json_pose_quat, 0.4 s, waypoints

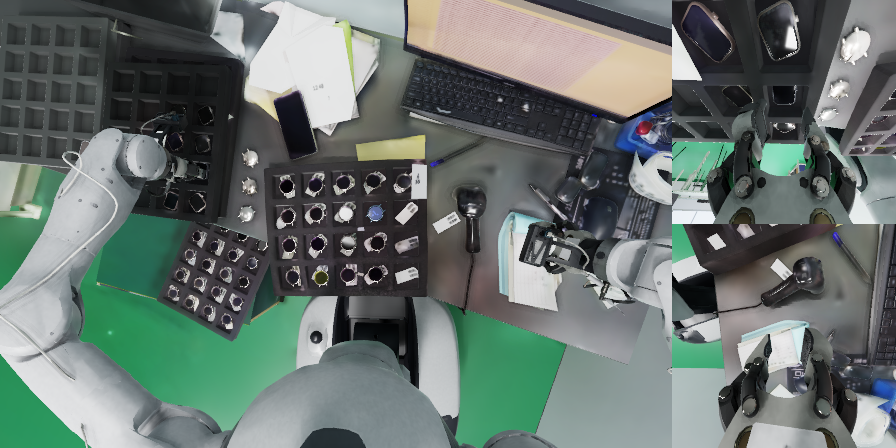R 306 -345 144, 17 54 -83, 95 -30 0, 42. L 470 424 90, -1 2 -100, -11 -99 -2, 43. Camera 346 -75 991, -1 15 -99, -1 -99 -15
{"right": {"position": [0.306, -0.345, 0.144], "rotation": [0.174, -0.770, -0.566, -0.236], "gripper": 0.042}, "left": {"position": [0.470, 0.424, 0.090], "rotation": [0.009, -0.998, 0.055, 0.004], "gripper": 0.043}}

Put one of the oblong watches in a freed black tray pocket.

{"right": {"position": [0.304, -0.356, 0.146], "rotation": [0.176, -0.770, -0.562, -0.244]}}
